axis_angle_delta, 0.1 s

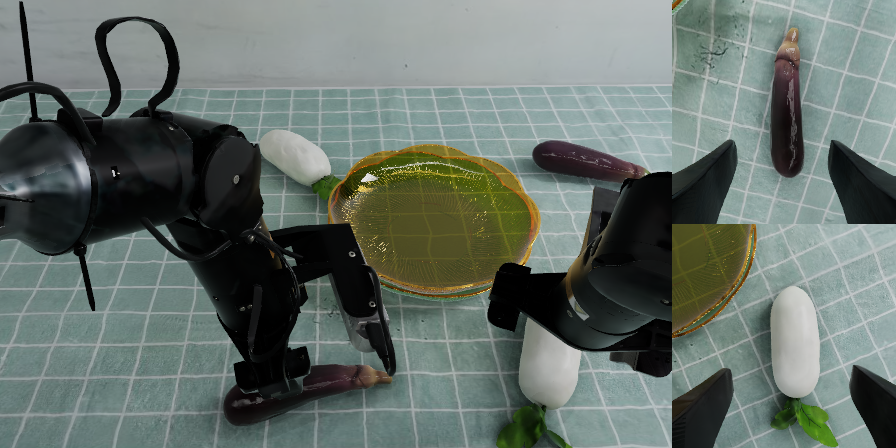R 283 -153 99, 39 -13 -91, -36 -93 -3, 86. L 266 99 94, 6 -14 -99, -97 -25 -2, 68. Camera 1 46 521, 70 0 -71, 0 -100 -1

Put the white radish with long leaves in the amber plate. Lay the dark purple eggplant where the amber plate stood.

right position: -0.3 -0.2 -0.3; rotation: -0.92 0.38 0.10 0.8; gripper: 8.6
left position: -0.6 0.4 -0.2; rotation: 0.21 0.93 0.30 1.2; gripper: 6.8
